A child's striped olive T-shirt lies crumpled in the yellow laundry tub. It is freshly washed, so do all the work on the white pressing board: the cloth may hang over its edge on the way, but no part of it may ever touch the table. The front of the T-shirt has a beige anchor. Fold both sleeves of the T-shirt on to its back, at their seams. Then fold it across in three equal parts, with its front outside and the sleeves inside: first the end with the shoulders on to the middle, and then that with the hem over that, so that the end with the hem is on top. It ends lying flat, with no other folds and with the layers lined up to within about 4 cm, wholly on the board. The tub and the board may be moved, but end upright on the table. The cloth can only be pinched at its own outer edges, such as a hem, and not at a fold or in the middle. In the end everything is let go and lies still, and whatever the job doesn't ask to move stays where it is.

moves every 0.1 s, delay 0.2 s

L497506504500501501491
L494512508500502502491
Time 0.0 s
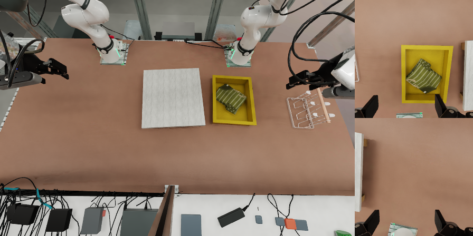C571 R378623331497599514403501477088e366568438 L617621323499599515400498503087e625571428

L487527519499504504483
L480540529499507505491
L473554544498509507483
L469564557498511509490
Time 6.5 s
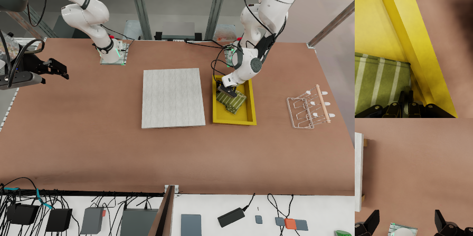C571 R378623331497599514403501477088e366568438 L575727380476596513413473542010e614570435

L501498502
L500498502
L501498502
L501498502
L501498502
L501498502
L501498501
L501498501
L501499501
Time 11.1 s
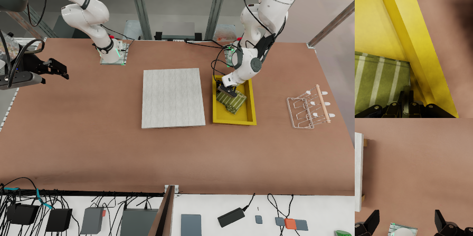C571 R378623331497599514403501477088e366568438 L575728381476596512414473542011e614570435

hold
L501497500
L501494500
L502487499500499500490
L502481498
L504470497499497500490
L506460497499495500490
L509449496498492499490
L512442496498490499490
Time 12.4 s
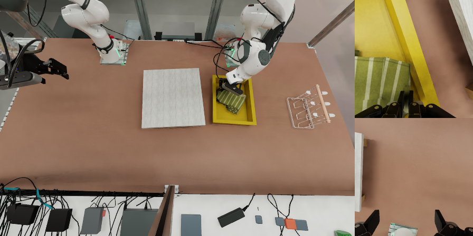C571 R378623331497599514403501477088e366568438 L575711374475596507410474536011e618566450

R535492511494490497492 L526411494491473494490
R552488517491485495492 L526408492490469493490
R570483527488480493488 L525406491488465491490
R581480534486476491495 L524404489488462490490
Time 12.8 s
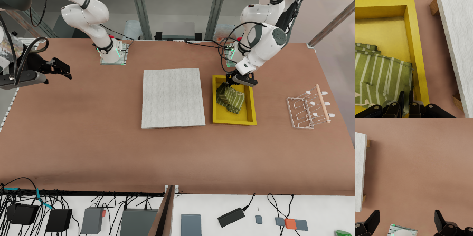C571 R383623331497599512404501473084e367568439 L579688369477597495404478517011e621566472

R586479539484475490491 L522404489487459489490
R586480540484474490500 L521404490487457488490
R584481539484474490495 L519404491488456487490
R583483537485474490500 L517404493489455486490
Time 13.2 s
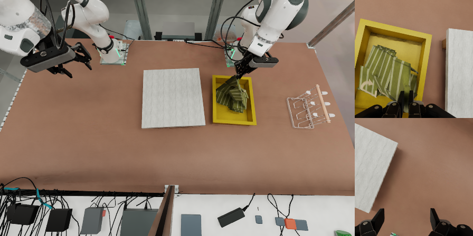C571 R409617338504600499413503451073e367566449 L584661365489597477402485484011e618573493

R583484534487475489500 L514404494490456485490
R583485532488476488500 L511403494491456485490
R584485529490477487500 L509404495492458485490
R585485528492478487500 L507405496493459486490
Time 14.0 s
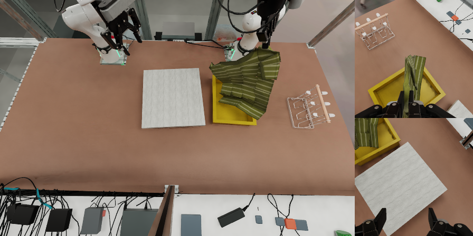C571 R462606357531593483446503416070e367565460 L587605363539587469442497419011e594579493

R592483517494479487500 L498439496500477494490
R590483515494480488500 L497444497500480495490
R579484512496482489500 L497448499500482495490
R568485509496485490500 L497449500499483495490
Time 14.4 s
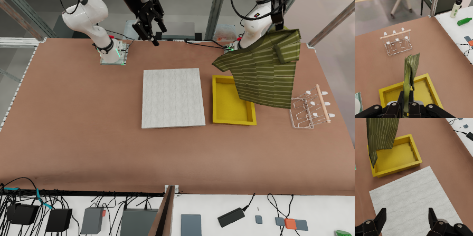C571 R488602365546587484465502406070e371565457 L586586362554582479464499407011e589576477

R545488504498490493500 L498463501499487497490
R526491500499494496500 L500476501499491499490
R513492499500496497500 L501488503499495499490
R507493499500497498500 L502495504500496499490
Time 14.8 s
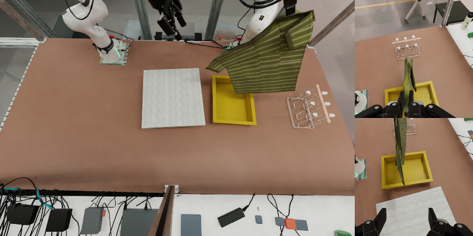C571 R506600369554583488478500402070e377566451 L585574361559580486476501403011e587575461

R505494500500498498500 L501498505500497498490
R505495500 L502500504500496498490
R504496500 L502500503500497499490
R503498499 L502500501
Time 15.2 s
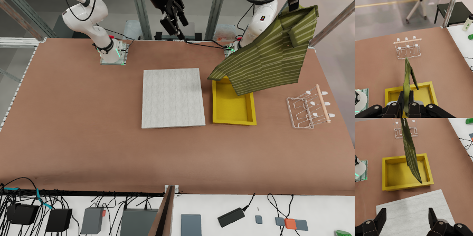C571 R507599368555583488480500402070e378567450 L585571361559580487478500402011e587575459

R502500499 L502499500
hold
hold
hold
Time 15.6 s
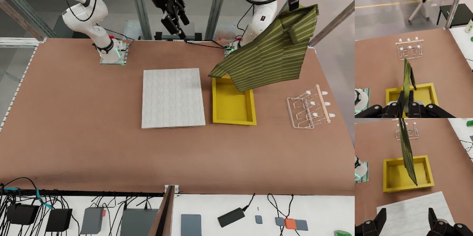C571 R508598368556582489480500402070e379567449 L585571362560579488481500402011e587575458

hold
hold
hold
hold
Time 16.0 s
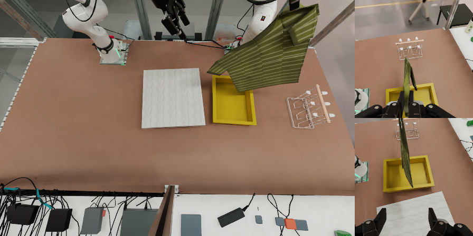C571 R508598368556582489481500402070e379567449 L585571362560579488481500402011e587575458

hold
hold
hold
hold
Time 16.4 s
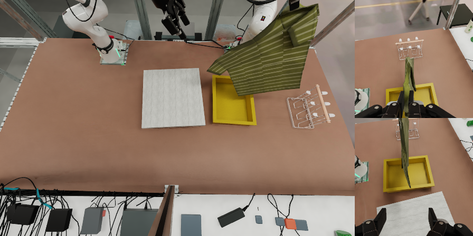C571 R509598368556582489481500402070e379567449 L585571362560579488481500402011e587575458

hold
hold
hold
hold
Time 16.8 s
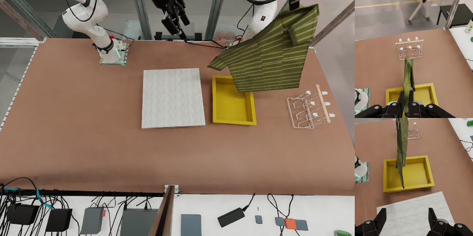C571 R509598368556582489481500402070e379567449 L585571362560579488481500402011e587575458

hold
hold
hold
hold
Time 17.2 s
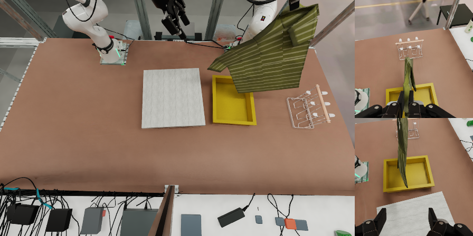C571 R509598368556582489481500402070e379567449 L585571362560579488481500402011e587575458

hold
hold
hold
hold
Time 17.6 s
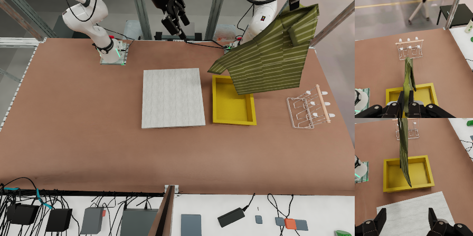C571 R508598368556582489481500402070e379567449 L585571362560579488481500402011e587575458

hold
hold
hold
hold
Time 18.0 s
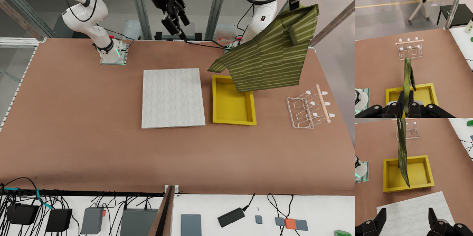C571 R508598368556582489481500402070e379567449 L585571362560579488481500402011e587575458

hold
hold
hold
hold
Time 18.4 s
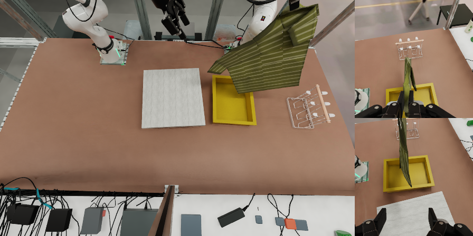C571 R508598368556582489481500402070e379567449 L585571362560579488481500402011e587575458

hold
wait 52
R506504499501498497500
R512507497502497494500
R527517494504493488500
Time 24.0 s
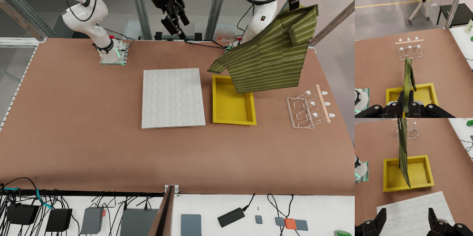C571 R508598368556582489480500402070e379567449 L585571362560579488480500402011e587575458

R539525490506489483500
R554536483508485477500
R565544478509482472500
R570546476508483472500
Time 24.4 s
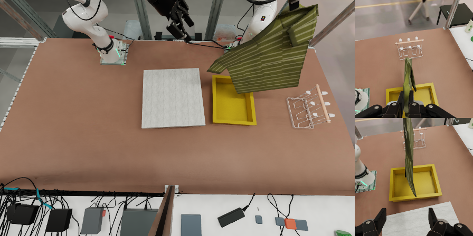C571 R515601369567574497487508401070e380568447 L585571362560579488480500402011e587575458

R571544478508484474500
R567534485506487479500
R563522490504489483500
R554512495502493488500
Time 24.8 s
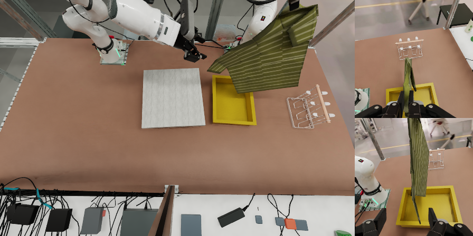C571 R532617364583553515505520402070e389573435 L585571362560579488480500402011e587575458

R547506499500495492500
R538502502499497494500
R533501503498498495500
R525500502498498496500
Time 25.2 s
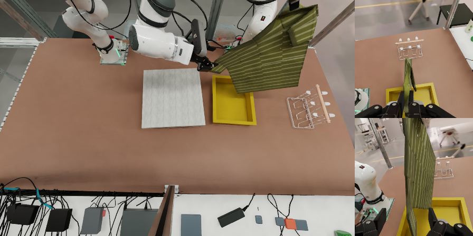C571 R544624363587545522513523403070e397581425 L585571362560579488480500402011e587575458

R519500501498498497500
R514499499499498497500
R512499499499498498500
R512499499499498498460
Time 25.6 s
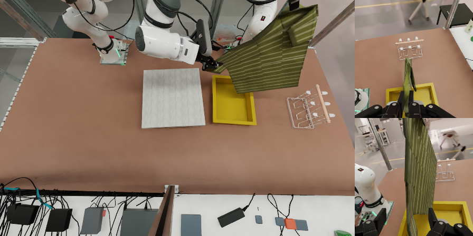C571 R548624364587544522513522403070e399583424 L585571362560579488480500402011e587575458

R512500499499498498460
R511501499499498498460
R508502500499498499460
R504501500499498499465
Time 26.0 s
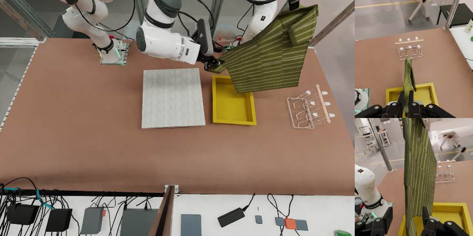C571 R550624364588543522514522403043e400583423 L585571362560579488480500402011e587575458

R501500500499499500470
R499498501500499500484
R497498502500499500488
R497499502500500501488
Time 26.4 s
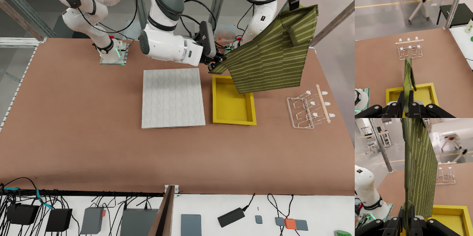C571 R552624363588542523515521403013e402585422 L585571362560579488480500402011e587575458

R497500501500500501488
R497501501
R497501501
R497501501
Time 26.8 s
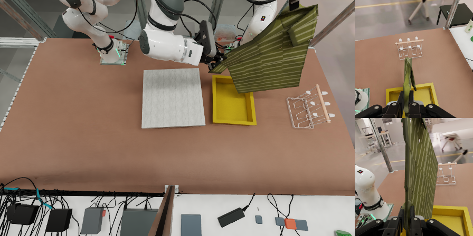C571 R552624364588541523516521403013e402585422 L585571362560579488480500402011e587575458

R497501501
R497501501
R497500501
R497500501
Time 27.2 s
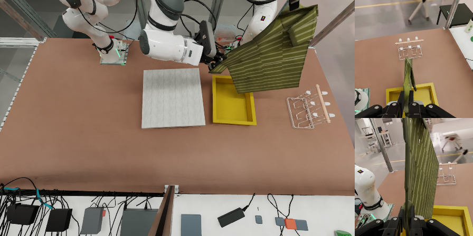C571 R552624363588542523516521403013e402585422 L585571362560579488480500402011e587575458

R497500502
R498501502
R498501502
R499501501
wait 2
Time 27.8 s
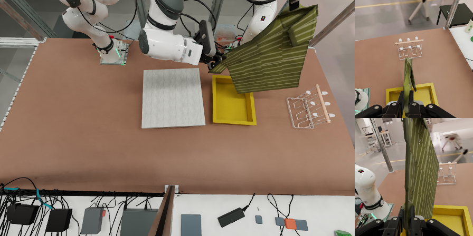C571 R552624364588542523516521403012e401585422 L585571362560579488480500402011e587575458

hold
hold
hold
hold
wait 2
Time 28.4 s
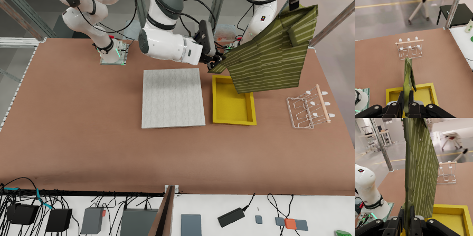C571 R551624364588542523515521403012e401585423 L585571362560579488480500402011e587575458

hold
R497498498499500500490 L499501498
R495497496498501501490 L498501497499500502490
R488493492496501504490 L496502494498500505490
R483490490494502505490 L494502491497500508490
R476485487492502507490 L490504488496500512490
R471482486490502509490 L487506485495499516490
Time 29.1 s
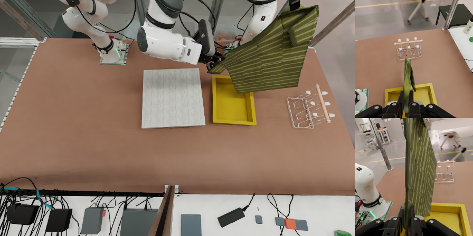C571 R550623362587545521514519403012e400584423 L585571361559579487480499402011e587575458

R463480482488503511490 L482509481494499519490
R458479479486503513490 L478511478493499522490
R450476474484504515490 L472515473492499526490
R445475471483504516490 L468517470492499528490
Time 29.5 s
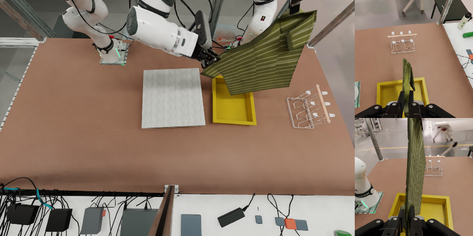C571 R541618356583555513509508401012e397580426 L583571356551584481480491402011e588574458

R441473468482504516490 L463520467492499530490
R440473466482504517490 L460522465492499530490
R439476463482504516490 L455523463493499529490
R441477462483503515490 L452524462493499528490
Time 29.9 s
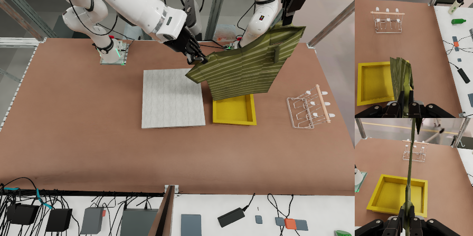C571 R525609345572569496504490401012e392576431 L576574346531590471483475405011e592572460

R442480459484503514490 L446525461494499526490
R442483457485502513490 L442525460494499524490
R442485454487502512490 L438524459496499522490
R441487453488501511490 L435523457496500521490
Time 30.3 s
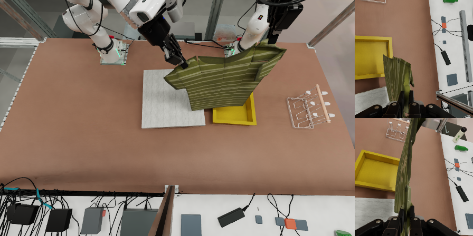C571 R505601332560577478501472404012e387573434 L565579333510591460490461408011e594571460

R442490452489499510490 L434519456498500520490
R444491452490498509490 L436515455498500519490
R449494456491498508490 L440508458499499518490
R454496459493497507490 L444499463499499516490
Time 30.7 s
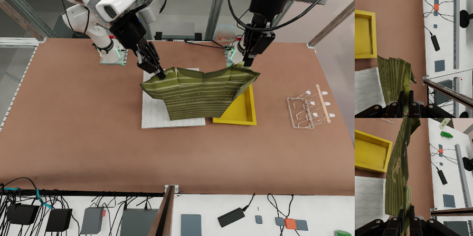C571 R486597317550579466500460408012e383572434 L549587320498588453495453412011e594572455

R462498465494497506490 L450492469499499514490
R468498468495497505490 L454489472499498511490
R473499470495497504490 L457489474498498508490
R475500470496496504490 L459490475497498506490
